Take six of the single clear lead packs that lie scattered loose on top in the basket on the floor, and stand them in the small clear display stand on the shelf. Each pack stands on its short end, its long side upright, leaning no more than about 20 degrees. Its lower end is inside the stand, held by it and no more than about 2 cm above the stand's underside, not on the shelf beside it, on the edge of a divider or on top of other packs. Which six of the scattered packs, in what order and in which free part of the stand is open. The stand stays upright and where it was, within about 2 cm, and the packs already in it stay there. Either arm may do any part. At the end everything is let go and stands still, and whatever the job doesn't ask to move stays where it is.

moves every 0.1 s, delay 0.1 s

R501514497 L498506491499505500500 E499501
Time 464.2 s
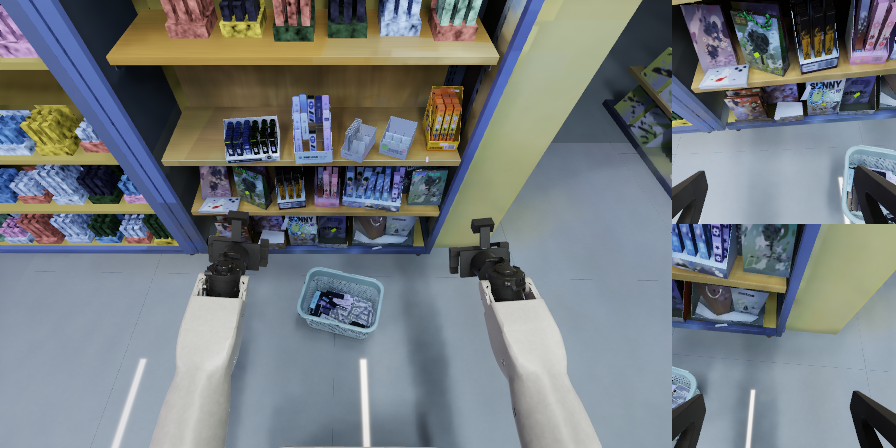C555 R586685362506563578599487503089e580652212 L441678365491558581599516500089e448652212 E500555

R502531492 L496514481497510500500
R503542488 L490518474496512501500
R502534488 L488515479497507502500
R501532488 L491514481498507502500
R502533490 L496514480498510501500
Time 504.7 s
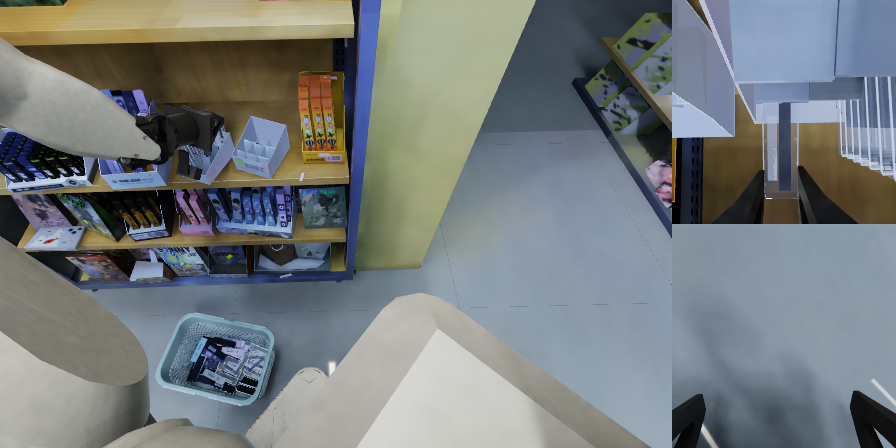C558 R643775256554563556578487439089e573642206 L439619394531549582407499536019e381501308 E540558

L499502499
L500503498
L500503499
L499501499
L500500498
L500500496498501500490
L502501493496502499490
L501501495497501499490
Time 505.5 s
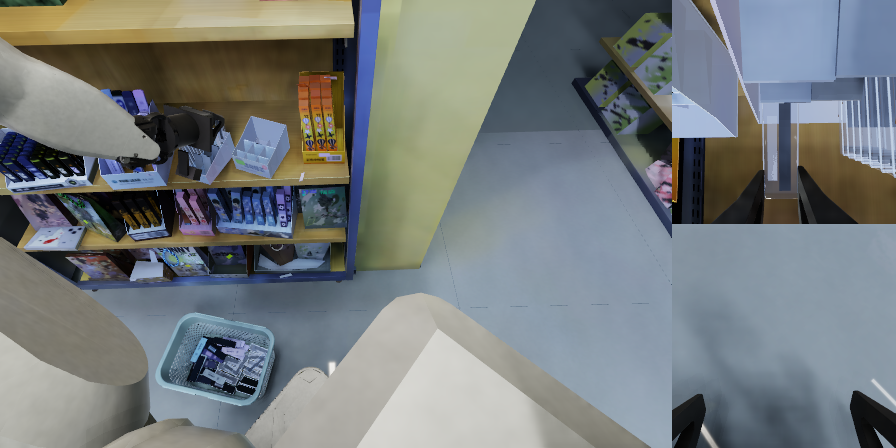C558 R643775256554563556578487439089e573642206 L439619393532551580407500537019e381500308 E540558

L501501498
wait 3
L502502499
L502503498
L502506498500499500490
L500508499500498501490
L501508499
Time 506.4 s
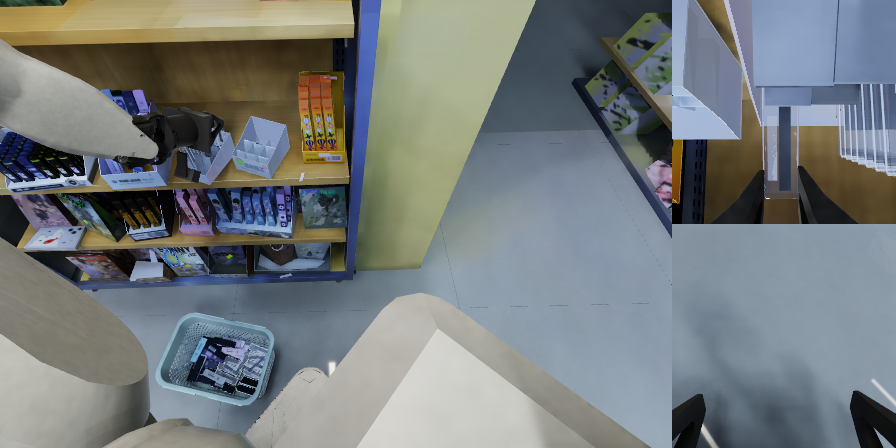C558 R643775256554563556578487439089e573642206 L439620392531552580407500536019e381499308 E540558

L501509499500498500490
L501509499501498500490
L501509499500498500490
L501510498
L500509499
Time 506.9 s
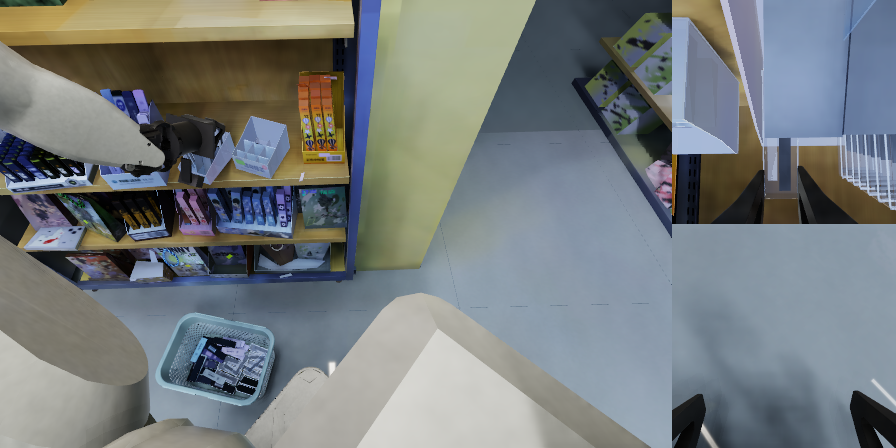C558 R643775256554563556578487439089e573642206 L439623392528552581406500533019e380502309 E540558

L500510500
L500507500
L500504500
L500502500
L500502500
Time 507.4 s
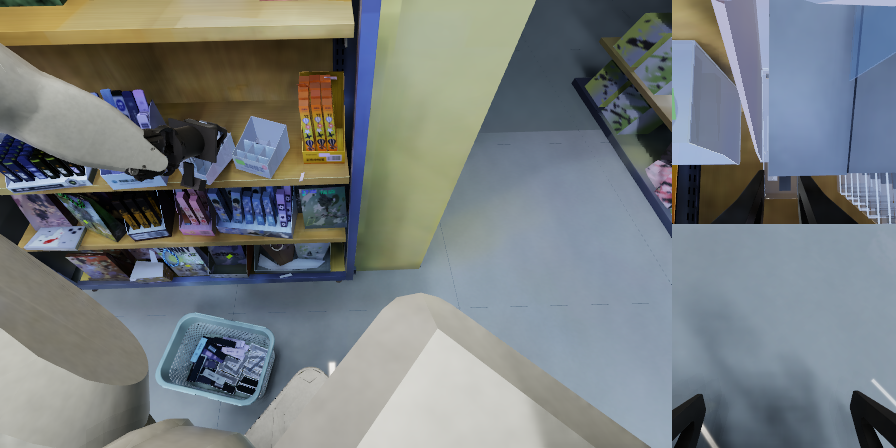C558 R643775256554563556578487439089e573642206 L439625391528552581405500533019e380504310 E540558

L499502500
L499502500
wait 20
L500501500500500500514
L500502500500500501505
hold
hold
hold
